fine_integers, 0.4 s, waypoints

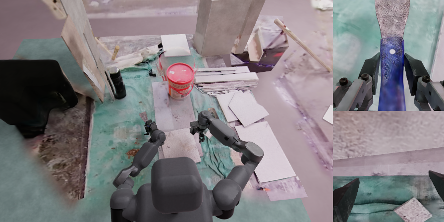R 523 -255 64, 0 0 -100, 99 14 0, 88. L 662 139 57, 70 29 -65, 38 -93 -1, 31. Camera -102 40 1422, 55 -4 -84, -6 -100 1
52277,-25514,6367,-20526,-23729,-42,8820,66151,13879,5719,-26566,-5194,-12292,3087

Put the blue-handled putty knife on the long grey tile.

52272,-25536,6353,-20530,-23728,-40,8820,71242,6488,5752,-27761,-2239,-12976,0
